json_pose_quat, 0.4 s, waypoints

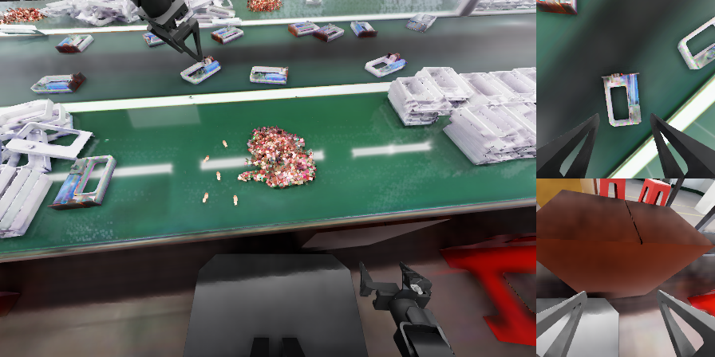R 243 -284 -255, 86 -9 -51, -2 -99 15, 99. L 702 222 57, 23 -22 -95, -64 -76 2, 71. Base. Camera 219 25 265, 50 0 -87, 0 -100 0
{"right": {"position": [0.243, -0.284, -0.255], "rotation": [0.070, 0.867, 0.027, 0.492], "gripper": 0.099}, "left": {"position": [0.702, 0.222, 0.057], "rotation": [0.064, 0.928, -0.337, 0.147], "gripper": 0.071}, "base": [0.000, 0.000, 0.000]}

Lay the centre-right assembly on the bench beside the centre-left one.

{"right": {"rotation": [0.070, 0.867, 0.027, 0.493]}, "left": {"position": [0.709, 0.219, 0.046], "rotation": [0.050, 0.939, -0.313, 0.133], "gripper": 0.072}}
